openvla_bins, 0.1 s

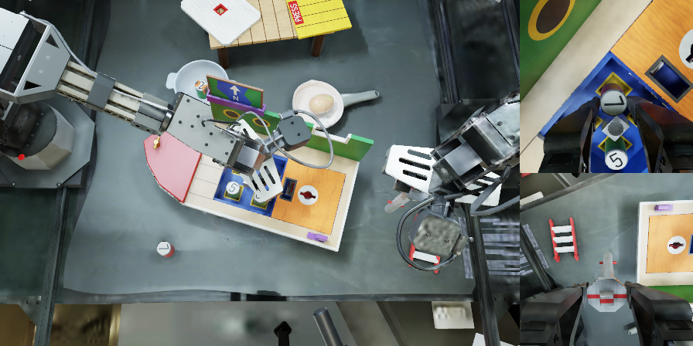R 246 29 629, 0 31 95, -94 -31 10, 38. L 10 -6 799, 29 13 95, 47 85 -26, 27. Camera 825, 1 -30 -95

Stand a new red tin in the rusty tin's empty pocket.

128 128 128 128 128 128 108 129 129 130 128 124 129 67
